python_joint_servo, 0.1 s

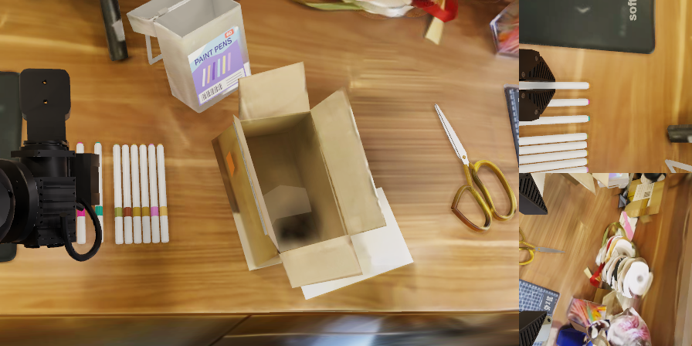R joints 12 -34 -55 -145 7 81 84, 374 -461 270, 76 27 -59, 35 -93 3, 108. L joints -97 59 -121 -116 135 15 54, 447 206 19, 31 0 -95, 0 -100 0, 9. Camera 146 193 863, 34 -26 -90, -10 -96 25
right.servo_j([0.213, -0.595, -0.953, -2.524, 0.114, 1.422, 1.464])
right.gripper.move(0.108)
left.servo_j([-1.686, 1.031, -2.121, -2.026, 2.358, 0.256, 0.940])
left.gripper.move(0.009)

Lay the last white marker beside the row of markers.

left.servo_j([-1.691, 1.035, -2.118, -2.031, 2.360, 0.258, 0.943])
left.gripper.move(0.020)
